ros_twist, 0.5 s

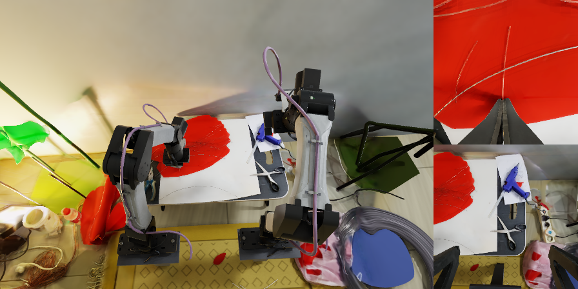R 270 -248 321, 47 3 -88, 3 -100 -1, 90. L 310 120 24, 0 -1 -100, -1 -100 1, 0. Camera -180 -35 902, 56 -1 -83, -4 -100 -2

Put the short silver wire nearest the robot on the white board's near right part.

right_twist: {linear: {x: 0.000, y: 0.000, z: 0.000}, angular: {x: 0.00, y: 0.00, z: 0.00}}
right_gripper: {position: 0.090}
left_twist: {linear: {x: -0.009, y: -0.001, z: 0.000}, angular: {x: 0.00, y: 0.00, z: 0.00}}
left_gripper: {position: 0.000}
